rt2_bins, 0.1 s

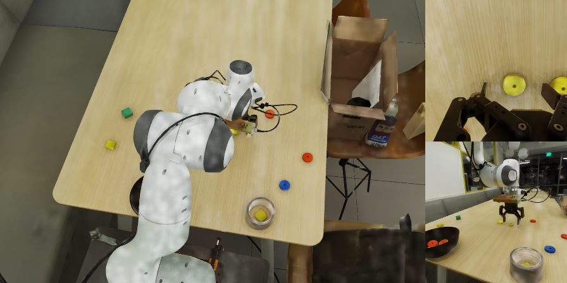R 625 -61 14, 0 1 -100, 10 99 1, 88. Camera -206 -173 1297, 51 12 -85, 23 -97 0

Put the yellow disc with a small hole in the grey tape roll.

0 128 128 128 128 128 128 13
